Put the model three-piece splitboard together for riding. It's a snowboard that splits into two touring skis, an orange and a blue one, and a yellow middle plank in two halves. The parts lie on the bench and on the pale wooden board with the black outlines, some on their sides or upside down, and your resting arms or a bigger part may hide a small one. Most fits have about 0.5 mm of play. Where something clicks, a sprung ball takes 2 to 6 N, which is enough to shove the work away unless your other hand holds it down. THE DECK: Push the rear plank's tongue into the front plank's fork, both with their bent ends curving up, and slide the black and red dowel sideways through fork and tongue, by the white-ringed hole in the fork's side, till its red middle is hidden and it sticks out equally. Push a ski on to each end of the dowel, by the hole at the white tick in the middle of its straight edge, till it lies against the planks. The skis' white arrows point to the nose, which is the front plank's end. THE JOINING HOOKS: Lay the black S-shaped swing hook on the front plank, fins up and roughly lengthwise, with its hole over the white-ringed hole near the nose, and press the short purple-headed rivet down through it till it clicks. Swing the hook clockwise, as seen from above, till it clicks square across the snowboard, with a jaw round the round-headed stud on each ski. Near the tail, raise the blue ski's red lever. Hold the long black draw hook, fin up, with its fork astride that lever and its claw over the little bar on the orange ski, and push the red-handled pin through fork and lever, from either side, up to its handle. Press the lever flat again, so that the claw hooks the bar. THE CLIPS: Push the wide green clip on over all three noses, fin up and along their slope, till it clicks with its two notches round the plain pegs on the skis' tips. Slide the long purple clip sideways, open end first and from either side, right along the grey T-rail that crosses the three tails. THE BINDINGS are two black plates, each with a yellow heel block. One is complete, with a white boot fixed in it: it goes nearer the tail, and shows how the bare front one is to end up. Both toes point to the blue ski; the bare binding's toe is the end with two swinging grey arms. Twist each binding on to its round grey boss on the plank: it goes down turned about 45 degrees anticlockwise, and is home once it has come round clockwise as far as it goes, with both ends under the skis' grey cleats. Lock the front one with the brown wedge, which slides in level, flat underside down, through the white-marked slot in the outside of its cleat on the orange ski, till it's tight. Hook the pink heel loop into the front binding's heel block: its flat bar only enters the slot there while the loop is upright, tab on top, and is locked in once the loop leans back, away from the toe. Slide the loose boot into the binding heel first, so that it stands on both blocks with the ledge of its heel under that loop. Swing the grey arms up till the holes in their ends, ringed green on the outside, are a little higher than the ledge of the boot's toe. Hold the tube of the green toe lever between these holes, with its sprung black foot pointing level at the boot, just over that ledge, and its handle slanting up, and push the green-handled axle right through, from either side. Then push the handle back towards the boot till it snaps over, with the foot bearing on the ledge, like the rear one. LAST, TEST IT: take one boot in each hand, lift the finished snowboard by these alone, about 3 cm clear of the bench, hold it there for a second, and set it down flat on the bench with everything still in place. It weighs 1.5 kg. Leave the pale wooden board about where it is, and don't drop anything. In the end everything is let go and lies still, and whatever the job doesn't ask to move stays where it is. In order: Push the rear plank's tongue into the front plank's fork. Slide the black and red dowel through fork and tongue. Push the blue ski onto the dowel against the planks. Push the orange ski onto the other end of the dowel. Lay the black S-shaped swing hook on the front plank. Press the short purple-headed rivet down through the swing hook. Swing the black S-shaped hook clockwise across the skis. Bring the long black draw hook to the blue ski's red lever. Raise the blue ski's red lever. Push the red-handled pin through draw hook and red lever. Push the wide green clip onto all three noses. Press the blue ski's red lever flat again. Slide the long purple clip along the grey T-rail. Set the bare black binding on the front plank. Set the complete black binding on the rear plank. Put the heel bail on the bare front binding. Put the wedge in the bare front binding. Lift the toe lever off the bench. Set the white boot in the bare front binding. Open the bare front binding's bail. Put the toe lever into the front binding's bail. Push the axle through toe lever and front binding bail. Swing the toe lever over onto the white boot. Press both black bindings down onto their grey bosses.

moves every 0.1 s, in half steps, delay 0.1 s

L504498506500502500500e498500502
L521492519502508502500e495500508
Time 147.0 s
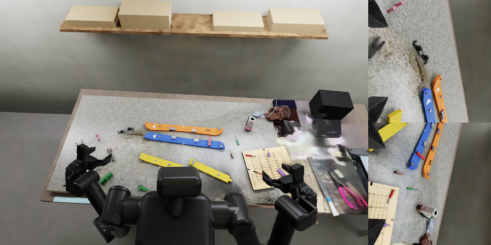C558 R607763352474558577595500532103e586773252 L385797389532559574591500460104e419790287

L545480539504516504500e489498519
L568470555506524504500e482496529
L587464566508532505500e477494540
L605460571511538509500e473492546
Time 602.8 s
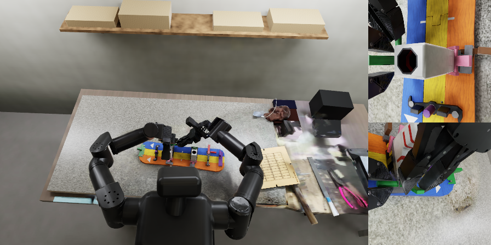C558 R490820410426566489508526596010e578749347 L478817414502594533400499508033e405741355

L506486530492500501500
L506488526492500501500
L506490524492500501500
L503494516494500500500
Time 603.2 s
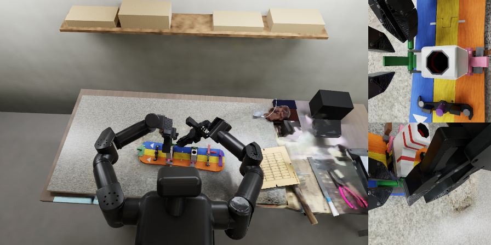C558 R490820410426566489508526596010e578749347 L479815419502596526400499508033e411738359

L505494514494500500500
L505496514494500500500
L505494516494500500500
L503496508
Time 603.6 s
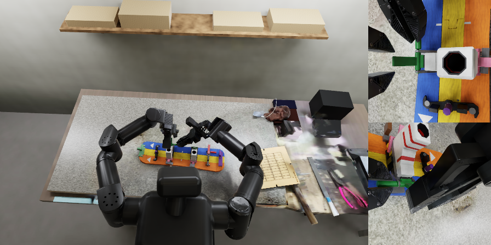C558 R490820410426566489508526596010e578749347 L479814422501598522400500508033e416736361

L502498504500500500474
L502502500500500500474
L502504498500500500481
L502504498500502500494
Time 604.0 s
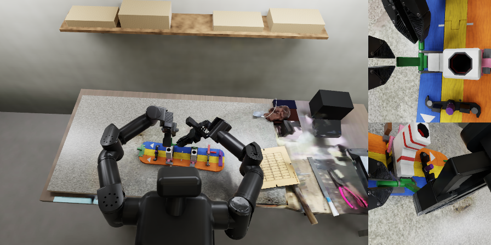C558 R490819410426566489508526596010e578749347 L479813423501598521400500508010e418735362

L502504498
hold
hold
hold
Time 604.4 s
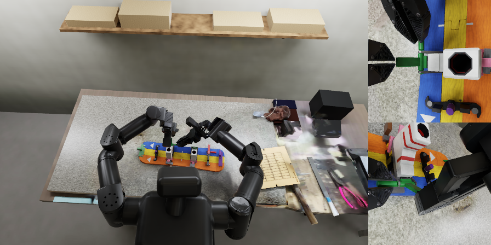C558 R490819410426566489508526596010e578749347 L480813423502598521400500508004e417735362

hold
L500500494
L499496488
L497496488
L497496490
R500500498 L497496492502498500500
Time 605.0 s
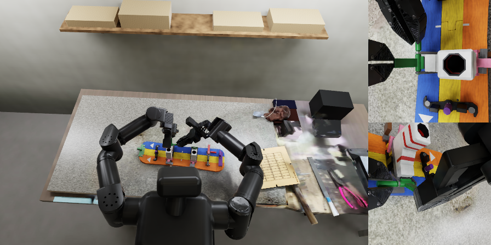C558 R490819410426566489508526596010e578749347 L480812421501598521400500509004e416735361

L497496492
L496498494
L496498494
L497498492
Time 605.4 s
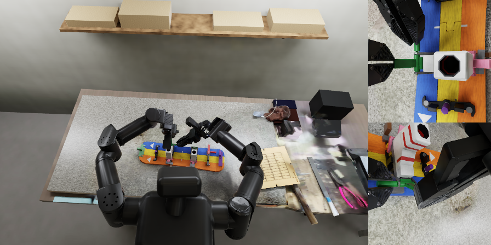C558 R489819410426566489508526596010e578749347 L480811420501597522400499508004e415735361

L497498492
L498498494
L498500496
R502500500 L498500496
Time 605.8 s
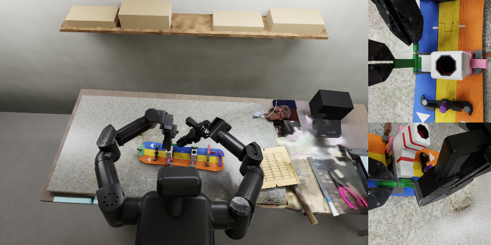C558 R489819410425566489508526596010e579749347 L480811419501597522400500508004e414735360

L498498494
L498498494
L498498494
L498498494
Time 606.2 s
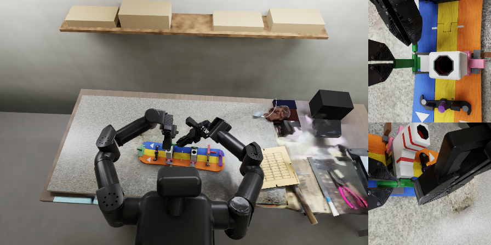C558 R489819410425566489508526596010e579749347 L480811419501597522400499508004e413735360

L498498496
L498500496
R502500500 L498500494
L498498494
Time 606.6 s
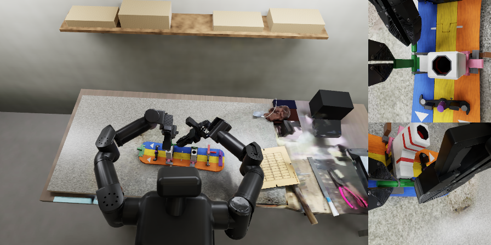C558 R489819410425566489508526596010e579749347 L479810418501597522400500508004e413735360

L496498494
L496498494
L498500496
hold
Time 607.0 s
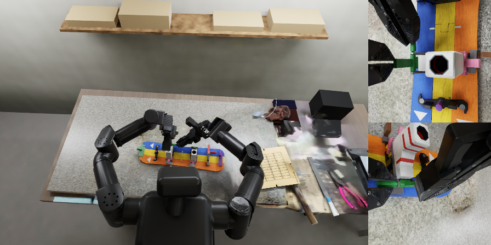C558 R489819409425566488508526596010e579749347 L479810417501597522400500508004e412736360

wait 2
R500500500500500500526 L498502498
R500500500500500500526 L496500496
R508494501500500500522 L495498490502498500500
R512490501500500500509 L497498488
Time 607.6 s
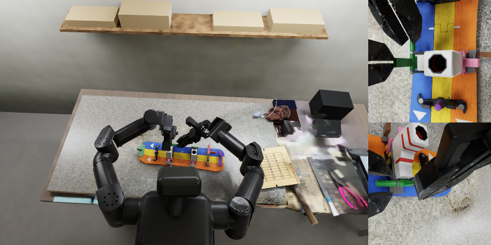C558 R490818410425565489508526596030e579748347 L479810416501597522400500508004e411736359

R512490501 L497500488502500500500
R510490499 L497498490
R510490499 L497498490504500500500
R512488501 L497498490
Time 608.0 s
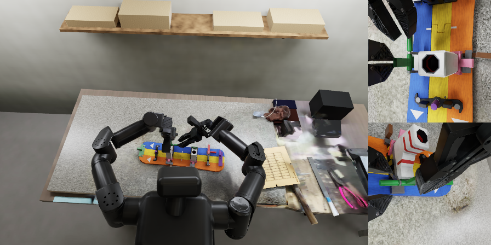C558 R492816410425565489508525596035e581747347 L479809414502597525400500507004e409737358

R508492499 L497500492
R504496500 L497500492
R502500498 L497500488
R502500498 L497500488
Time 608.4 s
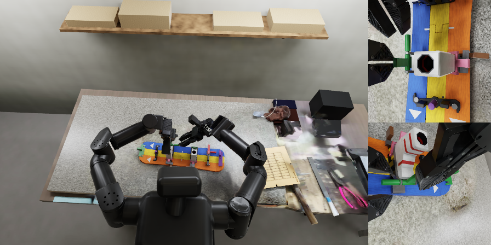C558 R493814410425565489508525596035e582746347 L479809413502597525400500508004e407737357

R504498498 L497500490
R504498498 L497500490
L497500490
R502500498 L497500492
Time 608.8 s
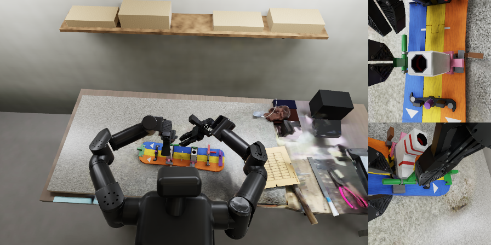C558 R494814410425565489508525596035e583746346 L479809410502597525400500508004e406738357

L498500494
R502500500 L498500494
R502500498 L498500494
R502500500 L498500494
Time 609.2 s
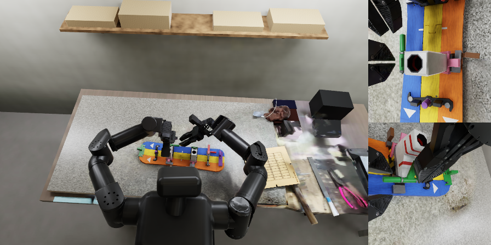C558 R494813410425565489508525596035e583746346 L478809409502597525400500508004e405738356

R502500500 L498500496
R502500498 L498500496
hold
R502502498 L498500496
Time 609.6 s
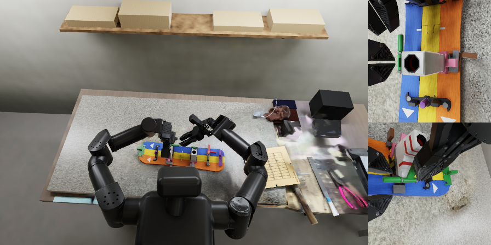C558 R494813410425565489508525596035e583746346 L478809408502597525400500508004e404738356

R502502500 L498500496
R502500500 L498500496
L498500496
R502500500 L498500496
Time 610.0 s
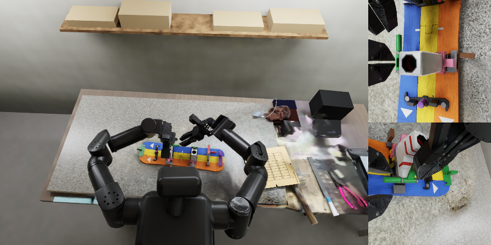C558 R494813410425565489508525596035e583746346 L478809407502597525400500508004e404738355

R504500500 L498500496
L498500496
hold
hold
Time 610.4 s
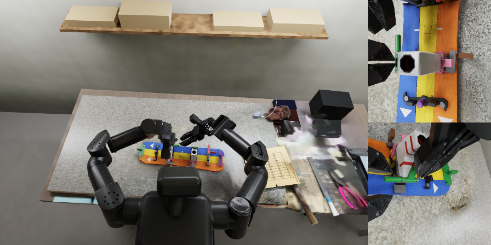C558 R495813411425565489508525596035e583745346 L478809406502597525400500507004e403738355

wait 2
L498490502
L498478506
L501470508
L501468512
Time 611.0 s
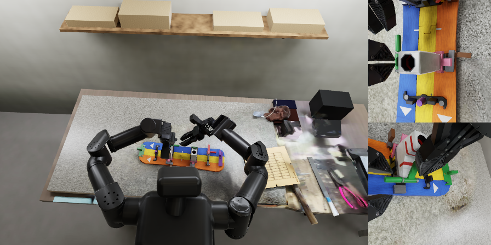C558 R495813410425565489508526596035e583745346 L478807406501597524400500508004e403738355

L503468508504500500496
L502466506
L502466502
L500466504
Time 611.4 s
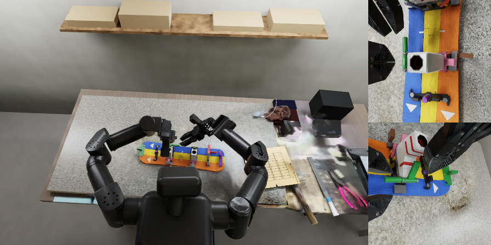C558 R495813410425565489508526596035e583745346 L478802407501597525400499508000e403736356

L500466504
L500464504e494470504
L500474506e496470504
L499474508
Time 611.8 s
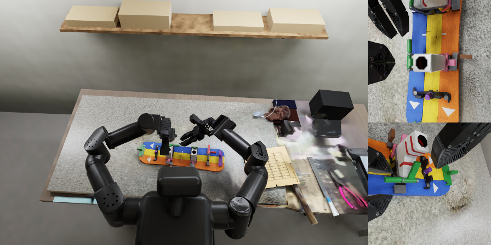C558 R495813410425565489508526596035e583745346 L478796406502597525400500507000e402732356

L498472504
L498478504
L500474504
L500470502
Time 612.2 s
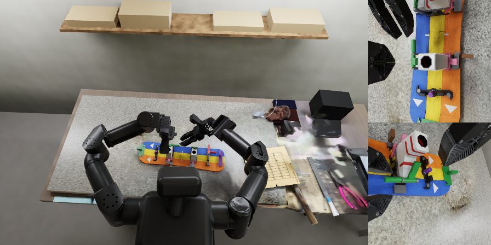C558 R495813410425565489508526596035e583745346 L478793407501597526400499507000e402729357

L502474506e498470504
L500486506e498476502
L496494504
L500496502
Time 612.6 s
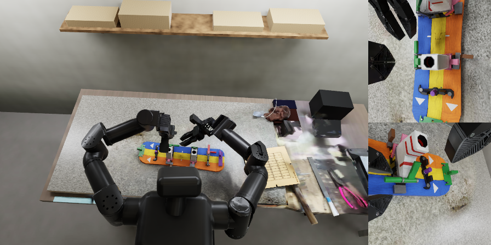C558 R495813410425565489508526596035e583745346 L478789407501597526400500508000e402726357

hold
hold
L501500490e496502498
L505506460498500500500e487510491
L504514419494500500500e475520484
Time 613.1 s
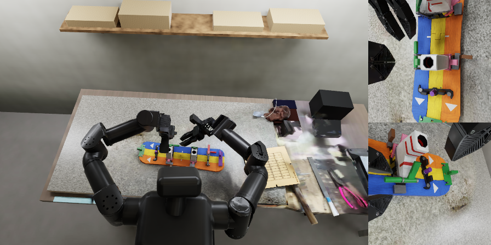C558 R495813410425565489508526596035e583745346 L478789405501597526400499507000e401727357

L504518387492502499500e468526476
L499514378492502499500e464528472
L494510390492502501500e470524476
L495506424e481516483
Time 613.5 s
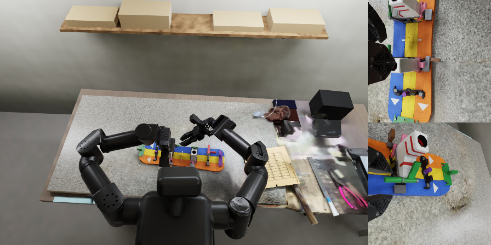C558 R495813410425565489508526596035e583745346 L478792382501598521400499508000e395731353

L498502466e491508493
L500500494
hold
hold
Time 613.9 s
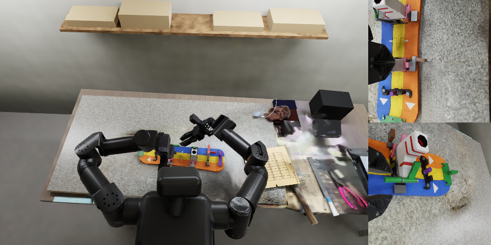C558 R495813410425565489508526596035e583745346 L478792377501598520400500508000e393733351

hold
L500516496e500508498
L498562478498498500500e497528490
L496612450494498502500e497550480
L497634426492500503500e496562474
L500622416492502501500e496556472
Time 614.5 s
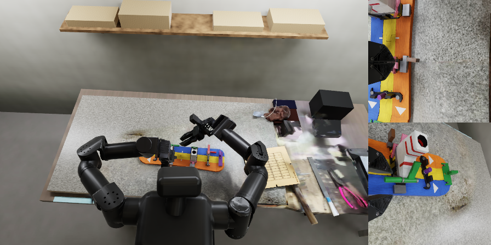C558 R495813410425565489508526596035e583745346 L478809372501598520400499506000e393739348

L499584432492502499500e494538478
L499538464e497518488
L497510490
hold
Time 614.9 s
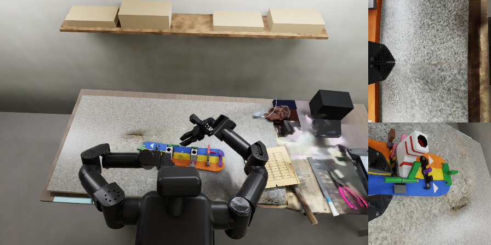C558 R495813410425565489508526596035e583745346 L478820363501599517400500507000e392745345

hold
hold
hold
R504506494503496484486 L502510504
R509510489506494470486 L503522508
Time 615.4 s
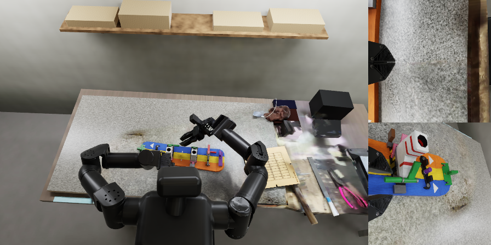C558 R495814410427567489508526596034e583745347 L478820363501599517400500507000e392745345

R505504488508490465476 L500528506
R507504487508490465483 L500530504
R503510490506492472481 L500530504
R499512492506494477488 L500530504
